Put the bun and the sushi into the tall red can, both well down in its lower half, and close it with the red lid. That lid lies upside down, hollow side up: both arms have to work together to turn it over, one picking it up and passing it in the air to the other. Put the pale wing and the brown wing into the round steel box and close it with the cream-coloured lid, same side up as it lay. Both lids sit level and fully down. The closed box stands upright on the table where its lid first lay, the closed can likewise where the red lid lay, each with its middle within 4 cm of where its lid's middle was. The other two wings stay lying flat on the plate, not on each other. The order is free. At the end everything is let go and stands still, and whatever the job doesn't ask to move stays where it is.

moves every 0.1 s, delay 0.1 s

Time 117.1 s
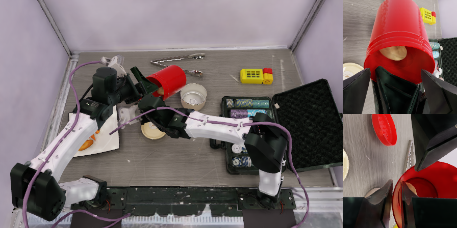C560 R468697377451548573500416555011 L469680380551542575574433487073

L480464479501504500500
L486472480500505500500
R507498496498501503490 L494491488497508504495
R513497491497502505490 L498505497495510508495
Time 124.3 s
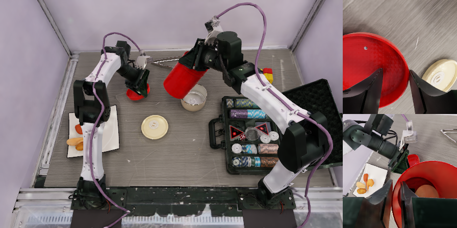C560 R499665402430529566568556547011 L459730408554584505571458444036

L507486497
L506488498
L505490498
L504490498
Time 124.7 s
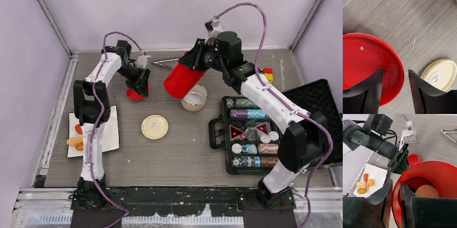C560 R499665402430529566568556547011 L460728408554584505571458443036

L504490498
L504490498
L504490498
L504490498
L504490498
L504490498
L504490498
L504491498
L504493498
L502497499
hold
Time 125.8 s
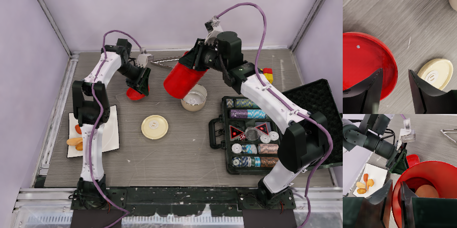C560 R499665402430529566568556547011 L461725407555584507570459442036

L499503500
L499504500
L499504500
L499504499499500500464
L500505499499500500464
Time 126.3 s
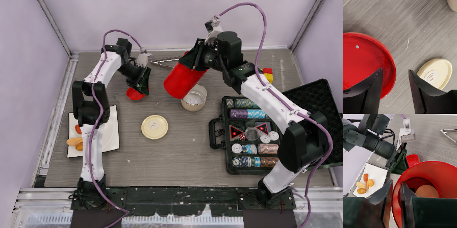C560 R499665402430529566568556547011 L461725407555584507570459442030

L500505499499500500477
L500505500
L500505500
L500505500
L500505500
L500505500
L500500500501500500498
L500495500502500499498
L500481501505500498498
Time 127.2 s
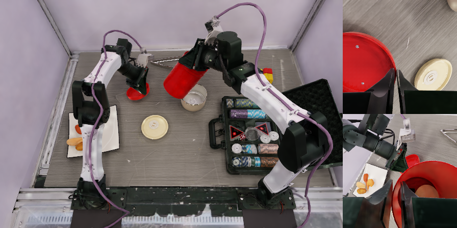C560 R499665402430529566568556547011 L461725407555583507570459442003

L500466502508500497498
R494503501501499498490 L496451503509496494498
R487507501501498497490 L491441503509491491498
R466517503505495492490 L478438500503482486498
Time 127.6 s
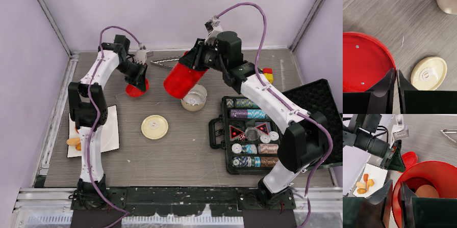C560 R499665402430528566568556547011 L461716407556582513570461440003

R448529504507493486490 L466440498498474481498
R428538503511489481490 L454441499493468477498
R420543503513488478490 L451441498490465474498
R422545505516489477490 L454438498489466472498
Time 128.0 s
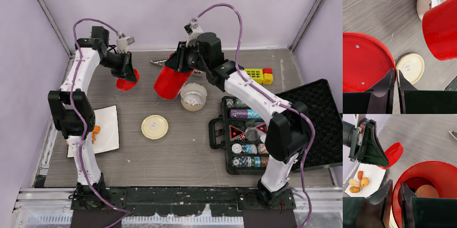C560 R486671403428531562568549554011 L454699405563573526575452454003

R426545507517490476490 L458437496489468470498
R431544507517490476490 L459436495490471469498
R433544506517489475490 L459436495490472468498
R444542504515490477490 L460439495491476469498
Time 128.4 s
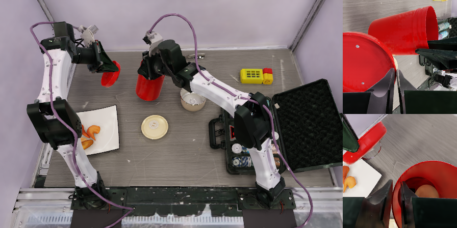C560 R455685406425536555565525572011 L437678404568558546569429488003

R454542501513492478490 L462441497492478470498
R474541497509495481490 L469448499494483474498
R488537497506497485490 L474452500496487478498
R500533496503499488490 L482460500499491484498
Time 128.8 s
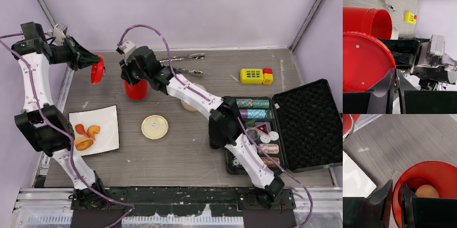C560 R439695407425540552560507580011 L426664403568545557548413511003

R503526498503500492490 L486467500501494488498
R503523498502501494490 L489476500501496492498
R503525497502501495490 L490481502502498495498
R502520497502501495490 L491485503503498497498
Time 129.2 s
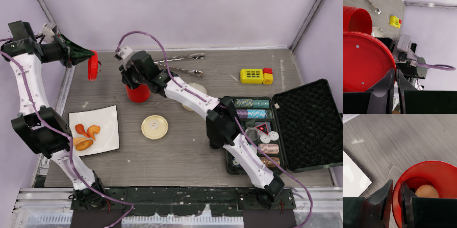C560 R439701407426543552559504581011 L423657402569539560537409516003

R501513498503501497490 L493490503503499498498
R503514496501501496490 L493495503
R503515496501501495490 L492496503
R504516494500501494490 L492496503
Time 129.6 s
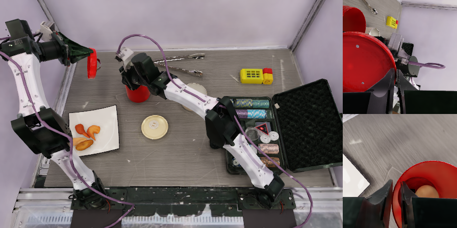C560 R438703408426541553559503581011 L423654402569538561536408516003

R505517494499501494490 L492496503
R505517494499501494490 L492497503
R505517494499501494490 L492497503
R505517494499501494490 L492497503
R505517494499501494490 L492497503
R505517494499501494490 L492497503
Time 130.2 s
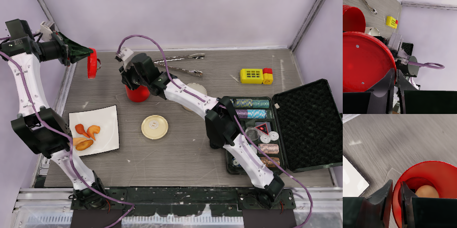C560 R438702408426540554559502580011 L423654402570537561535408516003

R505517494498500494490 L493497503
R505517494497500494490 L495498503
R505516495497500494490 L498498503
R506517495497500494490 L499499503
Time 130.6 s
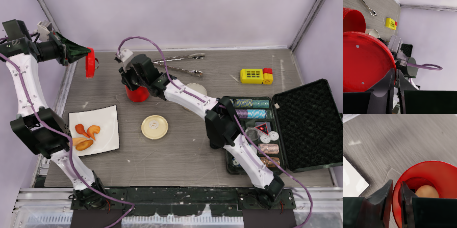C560 R438703408426540554559501580011 L421654402569536562535407515003

R506516495497500494490 L499499503
R505516495497500494490 L499499503
R506517495497500494490 L499499503
R506516495497500494490 L499499503
R506516495497500494490 L499500503
R505517495497500494490 L499501503
R506517495497500494490 L499503503
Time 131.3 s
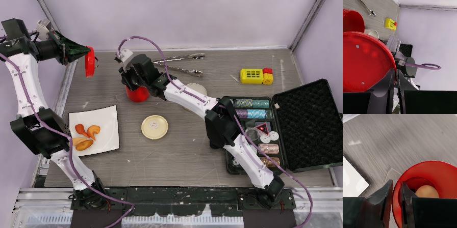C560 R438703408426540554559501580011 L421653402569536563535407514003

R506516495497500494490 L499504503
R506516495497500494490 L499504503
R506516495497500494490 L499504502
R506516495497500494490 L499504503
R505516495497500494490 L499504503
R506516495497500495490 L499504503
R506516495497501495490 L499505503
R506516496497501495490 L499505503
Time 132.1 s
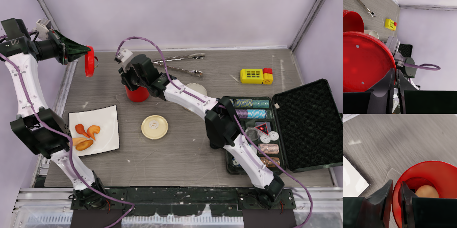C560 R438703408426540554559500581011 L421652402569535563535407513003

R506516496496501495490 L499505502
R506516496496501495490 L499505502
R506516497496501495522 L499505503
R506516496496501495522 L499505502
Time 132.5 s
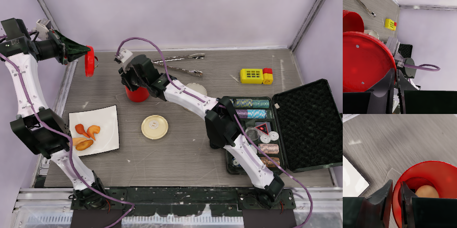C560 R438703407426540554559500581011 L421652402569535563535407513003

R506516496496501495520 L499505502
R506516496496501495500 L499505503
R506515496496501495500 L499505503
R505514496496501495500 L499505502
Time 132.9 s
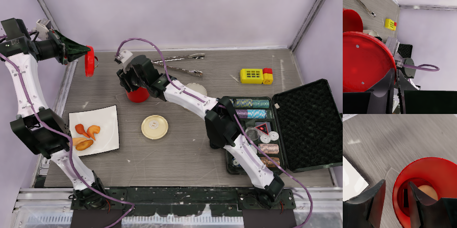C560 R438703407426540555559499581031 L421652402569535563535407513003

R505513496495500496500 L499505502
R504513496495500496500 L499505502
R504512495495500496500 L499505503
R504512496496500497500 L499505502
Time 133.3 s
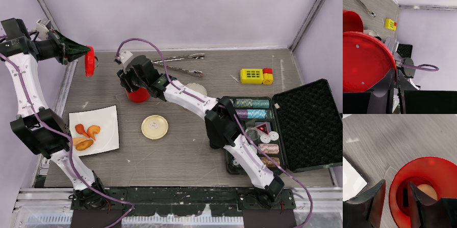C560 R438704408427541555559499580031 L421652402569535563535407513003

R503511496496500497500 L499505502
R504506496496500498500 L499505502
R504502496497500498500 L499505502
R505489495498500500500 L499505502
R506475494500500502500 L499505502
R511460490500501503500 L499505502
R515446487500502505500 L499505502
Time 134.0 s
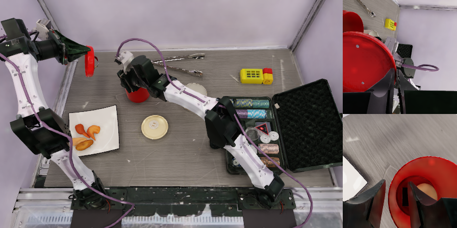C560 R439704407427542555559499580031 L421652402569535563535407513003

R527437480496507509500 L499505502
R536433474493513512500 L499504502
R543440470489522520507 L500502501
R542444472488529527507
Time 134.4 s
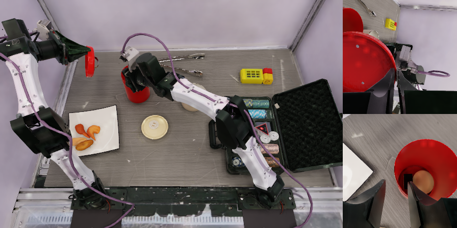C560 R446697402429544556562502578031 L421653403569536563535407514003

R536452476489534536507
R527455481491536542500
R521457487494536547500
R519455491496536551500
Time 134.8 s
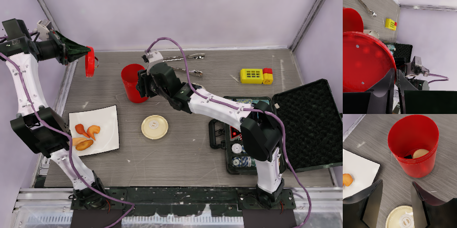C560 R460689392439539569579524556040 L421653403569536563535407514003

R519453494497535554500
R520450495499534556500
R520448495500532558500
R521450494501531559500
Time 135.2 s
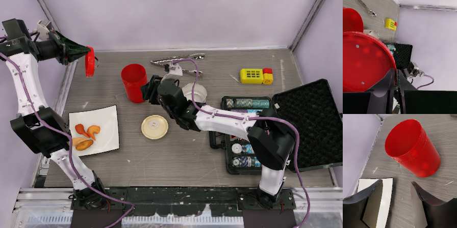C560 R466687388453525585579555527040 L421653403569536563535407514003

R521452494501529560500 L508500497500502500498
R522456493502527561500 L516500495500504500498
R524459493502526561500 L540500489500511500498
R524463493503525561500 L563500483500517500498
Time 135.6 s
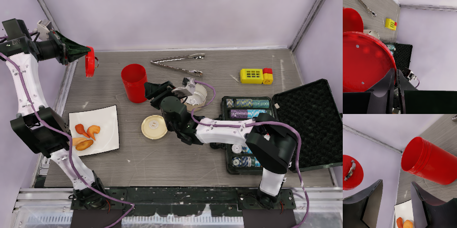C560 R471681385471507596551586509040 L421653403569536563535407514003

R523470493503522557500 L586499475500524500498
R520481493502520553500 L595496469501527501498
R517493494501516543500 L590493467503526501498
R513498495501513536500 L583493467502524500498
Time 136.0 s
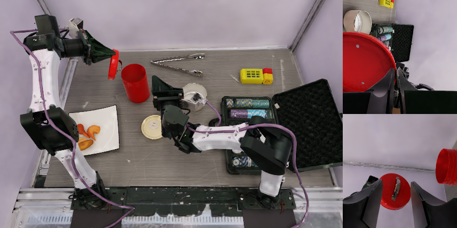C560 R479670382496494600497600506040 L447655399582536544537407507003

R509498497501510528500 L567494471502519500498
R506499498501507522500 L555494476502516500498
R502499498501504515500 L538494483502511500498
R499499498501502511500 L527494488502507500498
